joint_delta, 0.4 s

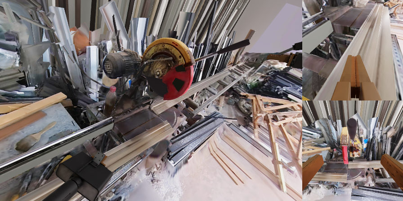R joints 95 5 143 77 -50 50 -41, 609 -663 638, 86 36 -35, 38 -92 0, 72. L joints -124 -121 145 -86 25 43 -1, 613 -138 129, 59 -68 -44, -75 -66 -1, 0. Base. Head -30 42. Camera 338 -16 677, 64 -51 -58, -38 -86 33

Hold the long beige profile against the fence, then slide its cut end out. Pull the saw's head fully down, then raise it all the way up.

R500500500500500500500501 L503497550384499632512541 E500499
